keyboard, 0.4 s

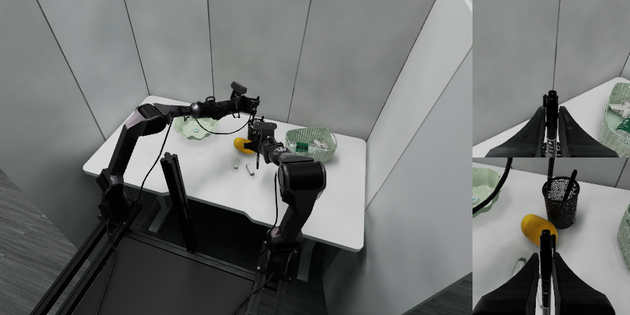R 90 767 784, -13 58 80, 99 10 8, 11. L 84 720 984, 77 26 59, 61 -3 -79, 11. Camera 945, 0 74 68, 100 0 0

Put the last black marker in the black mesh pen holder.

R> a2 r31 w14 i10 q1 l2 x5 L> d3 f50 w2 i1 l1 x5
